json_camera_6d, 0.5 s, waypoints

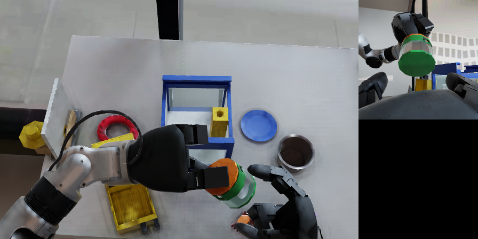R 106 117 668, -87 -43 -26, 28 -84 47, 80, tips -22 36 129, -23 129 123, -50 42 51. L 51 74 618, 77 3 64, 63 10 -77, 25, tips -6 59 121, -2 94 123, 41 35 57. Camera 773, -1 -49 -87
{"right": {"position": [0.106, 0.117, 0.668], "rotation": [0.418, -0.338, -0.843, 0.275, -0.837, 0.472], "gripper": 0.080, "thumb": [-0.022, 0.036, 0.129], "index": [-0.023, 0.129, 0.123], "middle": [-0.050, 0.042, 0.051]}, "left": {"position": [0.051, 0.074, 0.618], "rotation": [0.088, -0.995, -0.053, 0.633, 0.097, -0.768], "gripper": 0.025, "thumb": [-0.006, 0.059, 0.121], "index": [-0.002, 0.094, 0.123], "middle": [0.041, 0.035, 0.057]}}

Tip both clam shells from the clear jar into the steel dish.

{"right": {"position": [0.094, 0.106, 0.653], "rotation": [0.402, -0.343, -0.849, 0.252, -0.850, 0.463], "gripper": 0.086, "thumb": [-0.022, 0.037, 0.129], "index": [-0.023, 0.129, 0.123], "middle": [-0.050, 0.042, 0.051]}, "left": {"position": [0.051, 0.074, 0.617], "rotation": [0.086, -0.995, -0.052, 0.633, 0.095, -0.769], "gripper": 0.000, "thumb": [-0.006, 0.059, 0.121], "index": [-0.002, 0.095, 0.123], "middle": [0.041, 0.035, 0.057]}}
